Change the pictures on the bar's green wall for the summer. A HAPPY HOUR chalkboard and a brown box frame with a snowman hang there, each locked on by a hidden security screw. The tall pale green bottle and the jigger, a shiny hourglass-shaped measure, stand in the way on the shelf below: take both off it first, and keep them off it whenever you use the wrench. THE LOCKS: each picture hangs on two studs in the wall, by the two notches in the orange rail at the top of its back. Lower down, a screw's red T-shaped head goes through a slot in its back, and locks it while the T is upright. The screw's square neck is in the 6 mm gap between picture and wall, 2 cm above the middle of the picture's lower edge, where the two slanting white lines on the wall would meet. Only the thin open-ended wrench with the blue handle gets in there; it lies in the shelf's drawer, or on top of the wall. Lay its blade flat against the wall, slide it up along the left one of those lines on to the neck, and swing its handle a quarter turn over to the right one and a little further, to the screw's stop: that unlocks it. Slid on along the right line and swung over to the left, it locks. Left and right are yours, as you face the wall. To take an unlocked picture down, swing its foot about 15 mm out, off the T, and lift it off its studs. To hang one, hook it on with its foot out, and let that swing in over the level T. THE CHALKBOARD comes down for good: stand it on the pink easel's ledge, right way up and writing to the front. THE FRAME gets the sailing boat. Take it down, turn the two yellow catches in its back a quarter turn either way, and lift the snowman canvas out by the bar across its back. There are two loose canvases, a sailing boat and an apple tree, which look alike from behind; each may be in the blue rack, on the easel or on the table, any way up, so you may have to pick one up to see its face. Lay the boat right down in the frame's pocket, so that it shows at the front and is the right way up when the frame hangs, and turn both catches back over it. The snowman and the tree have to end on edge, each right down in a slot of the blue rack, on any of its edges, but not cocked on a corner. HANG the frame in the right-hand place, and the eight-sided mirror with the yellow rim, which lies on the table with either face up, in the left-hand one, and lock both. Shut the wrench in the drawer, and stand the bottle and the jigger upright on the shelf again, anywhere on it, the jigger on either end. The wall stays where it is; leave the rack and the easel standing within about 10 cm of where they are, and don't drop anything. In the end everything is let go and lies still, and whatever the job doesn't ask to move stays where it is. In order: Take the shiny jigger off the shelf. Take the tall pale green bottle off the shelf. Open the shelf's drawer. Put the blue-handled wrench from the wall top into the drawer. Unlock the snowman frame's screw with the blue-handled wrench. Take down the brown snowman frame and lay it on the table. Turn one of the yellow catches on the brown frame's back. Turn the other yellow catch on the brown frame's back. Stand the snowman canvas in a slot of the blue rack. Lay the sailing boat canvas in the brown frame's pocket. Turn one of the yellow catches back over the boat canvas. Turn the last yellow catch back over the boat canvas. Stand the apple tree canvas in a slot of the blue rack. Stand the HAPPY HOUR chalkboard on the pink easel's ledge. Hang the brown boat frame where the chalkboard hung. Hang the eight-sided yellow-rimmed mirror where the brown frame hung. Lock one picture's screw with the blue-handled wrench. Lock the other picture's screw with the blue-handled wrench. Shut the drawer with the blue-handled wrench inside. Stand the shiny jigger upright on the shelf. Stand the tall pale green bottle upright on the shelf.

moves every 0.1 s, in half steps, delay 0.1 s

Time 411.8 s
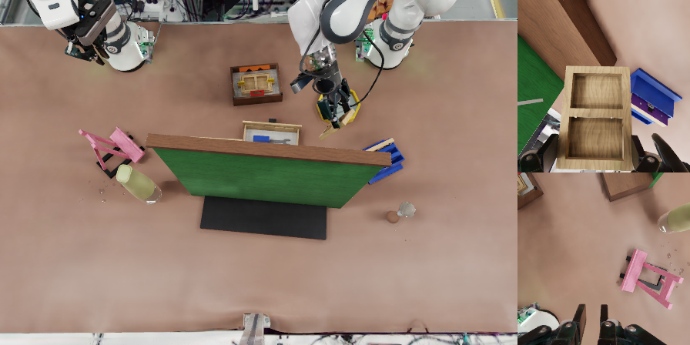C570 R389669392500600500461500408017e347600505 L564708363543566438562529573075e615592456

L634484457492544456490e598498509
L632500457492544456490e586502507
L618520463494540460490
L604532467496536464490
L584538469496530470490
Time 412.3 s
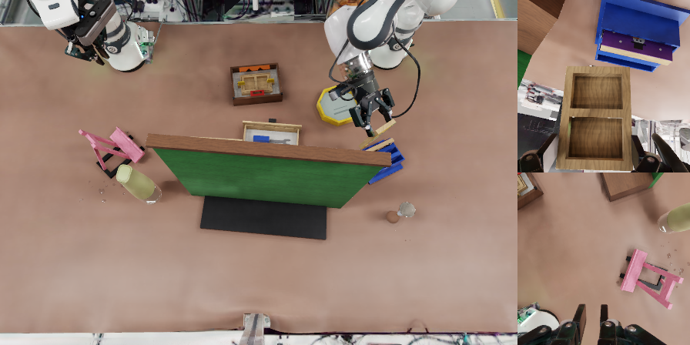C570 R389669392500600500461500408017e347600505 L591710355543548424584510553075e626591456

L570542468496528474490
L542552474496518484490
L520564478498510492490
L500552478498504496490
L490536474
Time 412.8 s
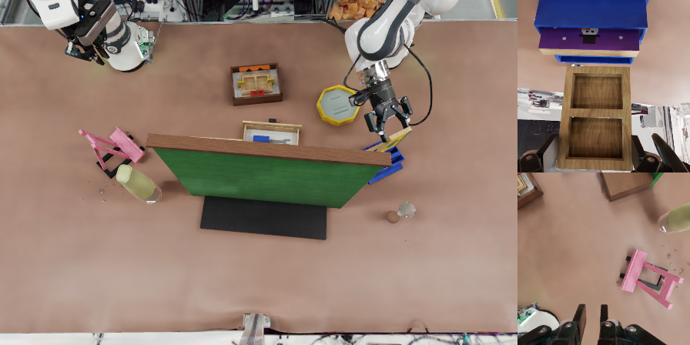C570 R389669392500600500461500408017e347600505 L602719355539544419590501544075e625591455

L488518472
L480504470
L478498470
L478498472
L482500478
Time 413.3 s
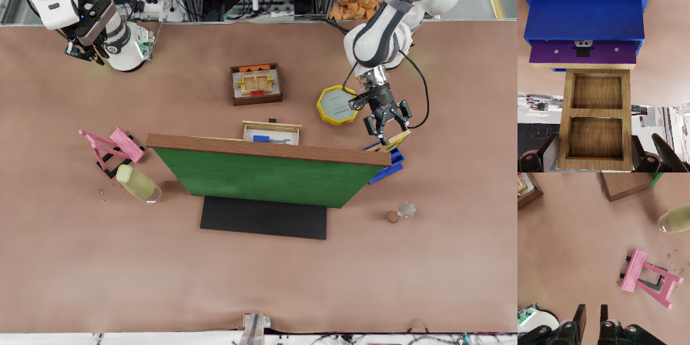C570 R389669392500600500461500408017e347600505 L602721354539543419590500543075e619592453

L490504486
L498506492
L504504496
L506502498
L506498500
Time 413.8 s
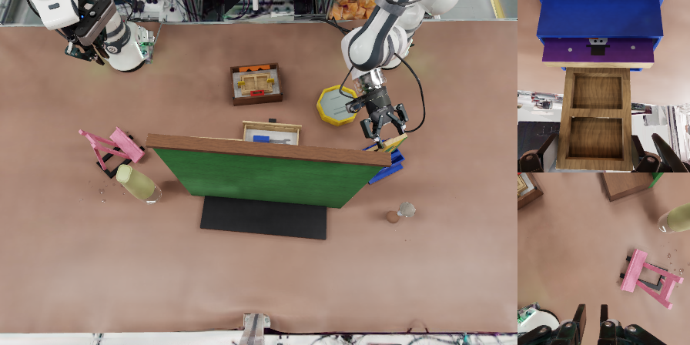C570 R389669392500600500461500408017e347600505 L600722351538542418591500542075e615592451

L504496502
L502496502
L500494504
L498494504
L498494504
L498494504
L500494504
L500494504
L500496504
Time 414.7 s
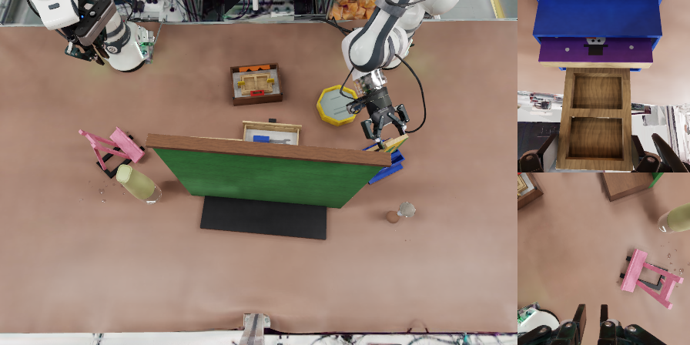C570 R389669392500600500461500408017e347600505 L600722351539542418590501543075e615592451

L500496504
L502498504
L504500504
L504502506
L504502504
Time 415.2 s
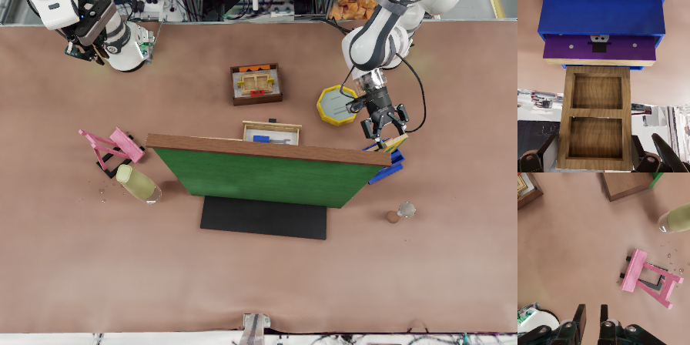C570 R389669392500600500461500408017e347600505 L600721351538542418590502543075e616592452

L504500502
hold
hold
hold
L504504500
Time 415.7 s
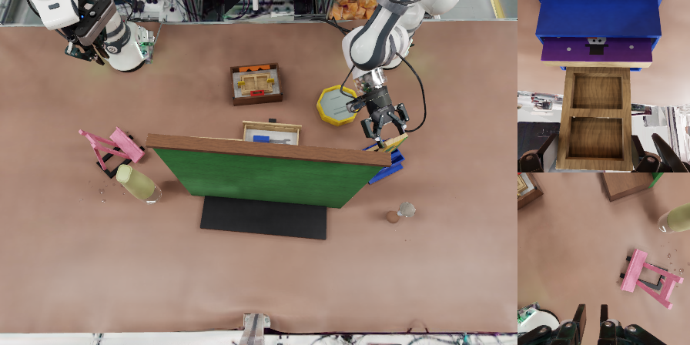C570 R389669392500600500461500408017e347600505 L600721352538542418591501542075e616592452

L504508500
L504512498
L504514498
L504516496
L502518496
L502518496
L502518494
L500520494
L500520494
L500520494
L500520494
L500522492
L500522492
L500520492
L498514492
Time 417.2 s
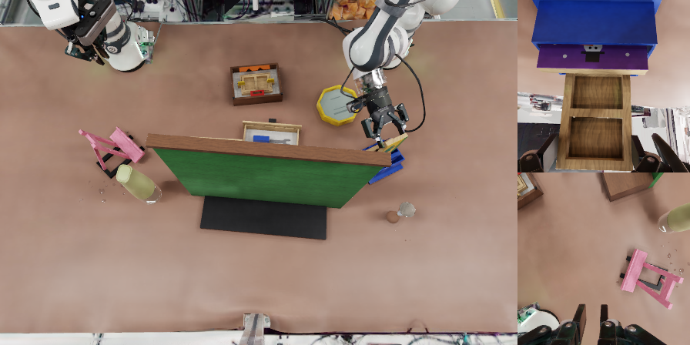C570 R389669392500600500461500408017e347600505 L601724352538543418590501543075e614592451

L496508490
L494502492
L492500494
L494500496
L496500498
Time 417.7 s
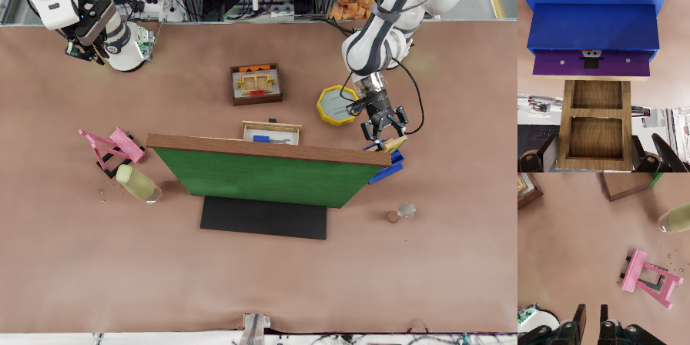C570 R389669392500600500461500408017e347600505 L601725351539542418590501543075e611593450

L496502500
L498504502
L498504502
L498504502
L498504502
L498502500
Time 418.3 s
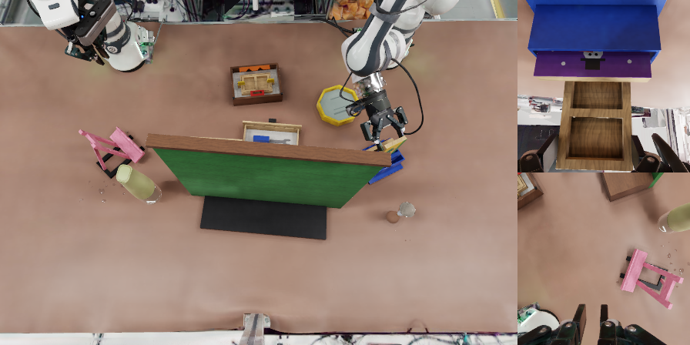C570 R389669392500600500461500408017e347600505 L601726351539542418590501543075e610593449

L498502500
L498502500
L500502500
L500504500
hold
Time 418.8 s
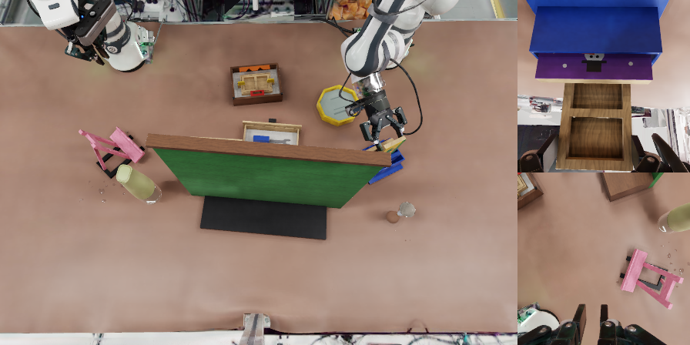C570 R389669392500600500461500408017e347600505 L600726351538542418590501543075e609593449

hold
L500504500
hold
hold
L500502500
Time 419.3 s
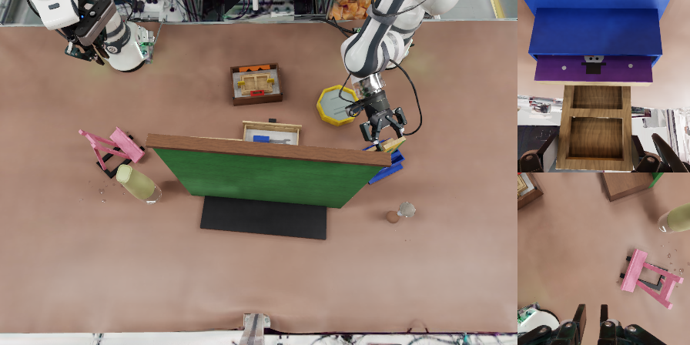C570 R389669392500600500461500408017e347600505 L600727351538542418590501543075e608594449

L500502500
L500508500
L500512500
L500518500
L500520500
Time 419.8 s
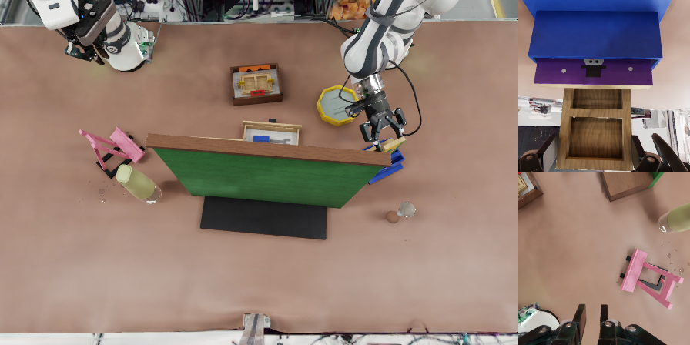C570 R389669392500600500461500408017e347600505 L600728351538542418590501543075e607594448

L498518500
L498520500
L498520498
L498518498
L498518500
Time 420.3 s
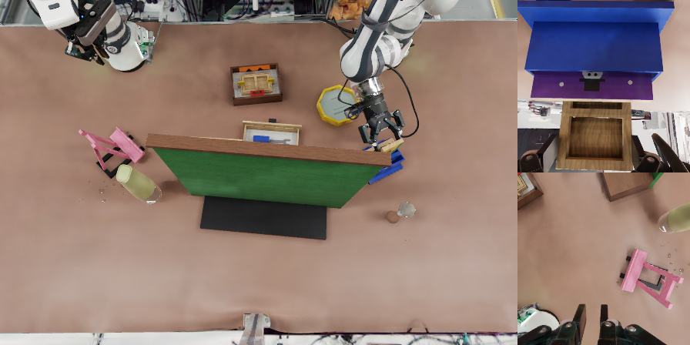C570 R389669392500600500461500408017e347600505 L601731351538542418590501543075e602596447

L498518500
L498518500
L498518500
L500520500
L500518500
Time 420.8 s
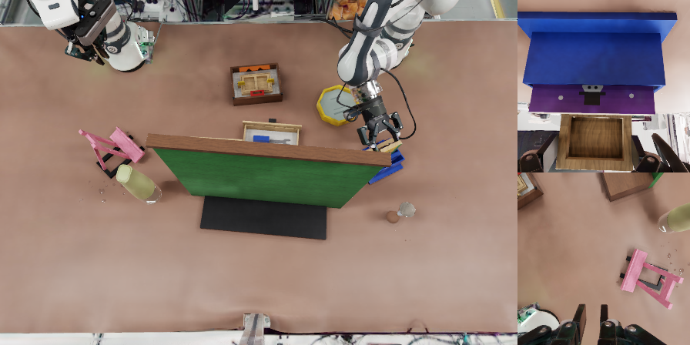C570 R389669392500600500461500408017e347600505 L600734351538542418590501543075e597597445

L500520500
L500520500
L500518500
L500516500
L502516500
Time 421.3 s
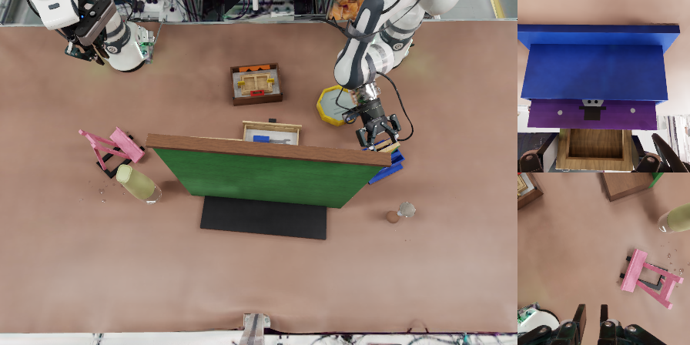C570 R389669392500600500461500408017e347600505 L600738351538542418591501543075e593599444

L502514500
L502514500
L500500500
hold
hold
hold
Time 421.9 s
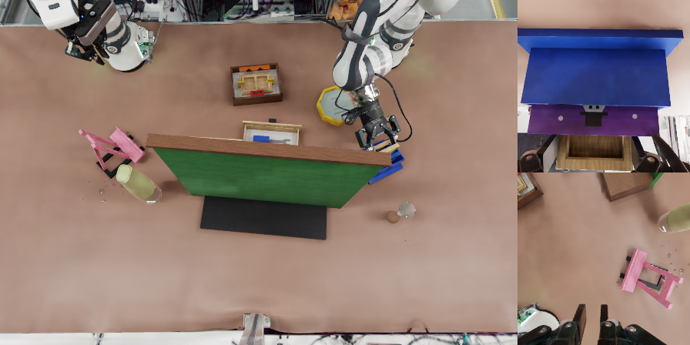C570 R389669392500600500461500408017e347600505 L600738351538542418590501543075e591600443

hold
hold
R544494498476498508521 L504500502500500500514
R590486495454498516521 L504500502500500500510
R630480493434498524521 L504500502500500500510
R644480501422496528509 L504500502500500500507
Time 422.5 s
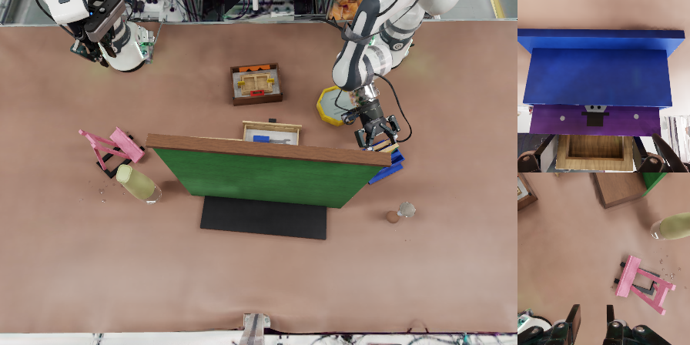C570 R400666390495599486462485409038e348600507 L600738351538542417591501542085e591600443

R638484497418496528500 L504500502
R628486487418496528500 L504500500
R620492469420498526500 L500494510
R618494449422498526500 L496490518
R614502427426500526500 L488484530
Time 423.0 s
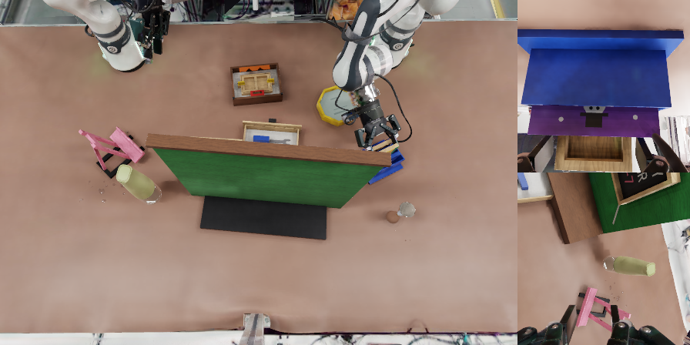C570 R427663390481580444471441425038e357604513 L600739351538542418591501542085e591600443

R617508413430500526500 L484476542
R621514397436498524500 L476462562
R623520389442498522500 L468448582
R621522383446498520500 L474452572
R619522383446498520500 L484458554
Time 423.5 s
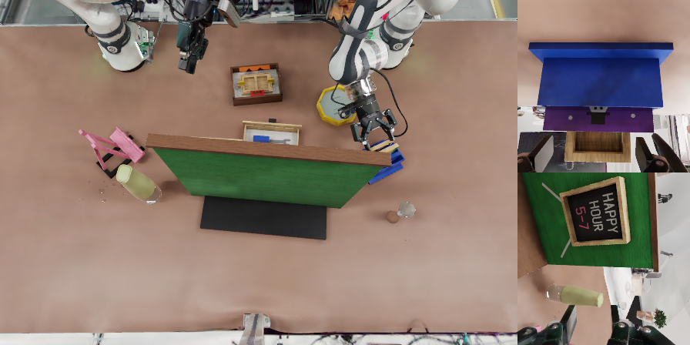C570 R450664376471543415484410460038e384611515 L596737357537541417591501541085e593599446

R615518383444498522500 L500470534
R611512383438498524500 L508478524502494500500
R581510374442498524500 L508482520502494500500
R553510362448498524500 L508484518502494498500
R523508392462498520500 L504484516
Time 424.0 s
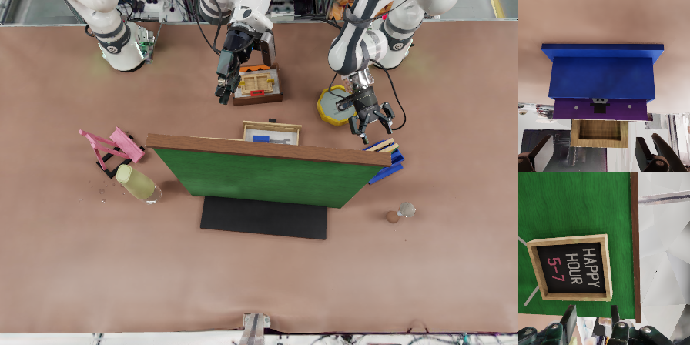C570 R471668357470515406492401486038e413625506 L595734361537541417591501541085e598596449

R506504428474500516500 L500486512
R500500466486498510500 L498490506
R498500488492498506500 L500496502
R494502492494498504500
R490504490496500504500 L502502496
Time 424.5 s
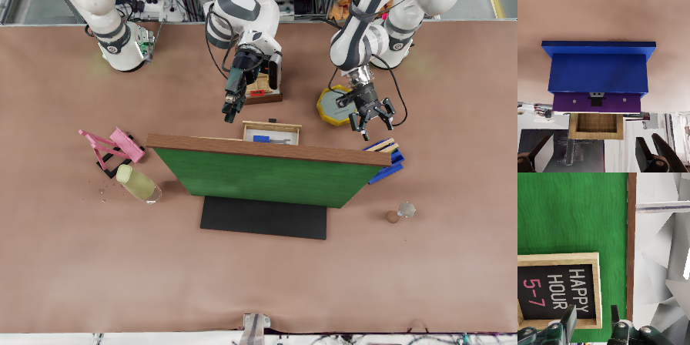C570 R474668347470502405498400498038e424638502 L595732363538542418591501542085e601595450

R488506488 L500504496
R488506488 L498504496
R488506490 L498504496
R492504494 L498504496
R496500498 L498504496
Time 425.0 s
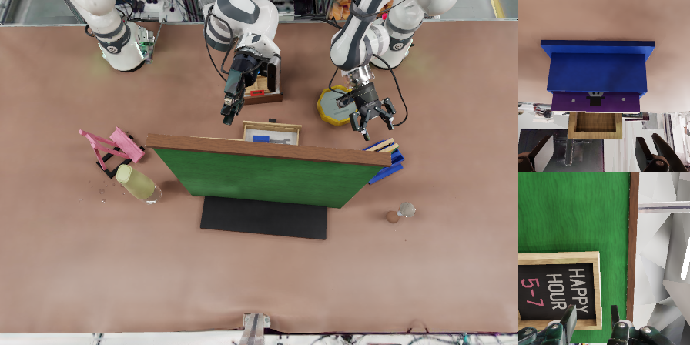C570 R473669345469500405500400500038e425639502 L595732363538542418590501543085e602595450

L498504496
R500496502 L498504496
R500496502 L498504496
L498504496
L498504496
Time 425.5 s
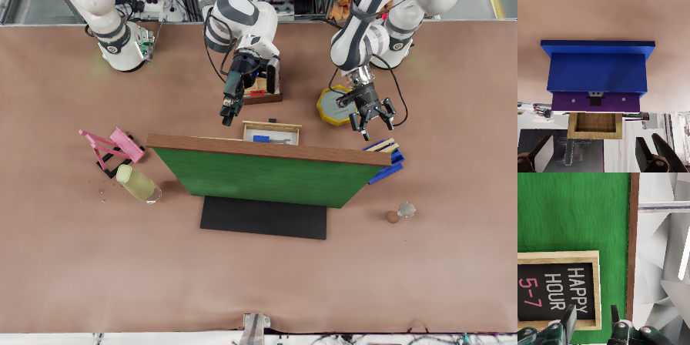C570 R473668345470500405500400500038e426640502 L595732363538542418590501543085e602595450

R500502504 L498504496
R500502504 L498502496
R500502504
hold
hold
